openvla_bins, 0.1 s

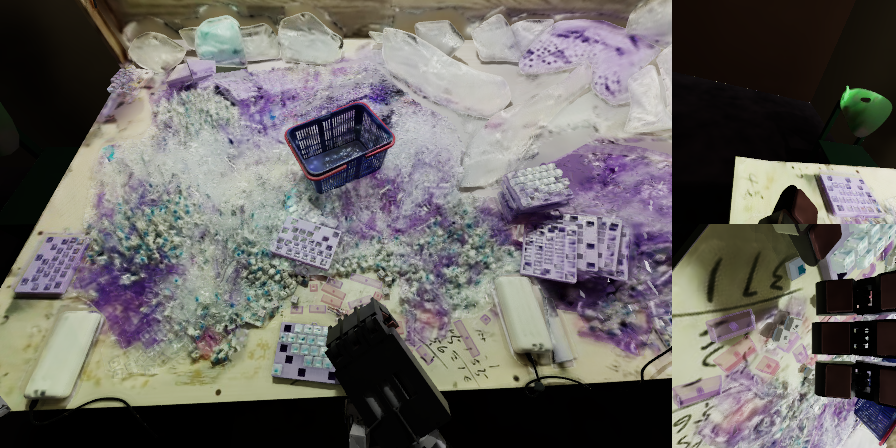R 37 233 544, -82 5 57, 20 -90 38, 26, tips -22 93 159, -34 117 146, -40 138 124, -38 157 98. L -509 166 350, -7 -3 100, 77 63 8, 122, tips -34 -91 164, 70 -223 214, 64 -250 188, 61 -267 155. Camera 619, 2 -53 -85

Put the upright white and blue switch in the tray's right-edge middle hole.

128 128 129 128 128 128 55 128 128 128 128 128 128 128 128 128 128 128 128 128 128 128 128 128 128 255 128 128 128 128 128 128 128 128 128 128 128 128
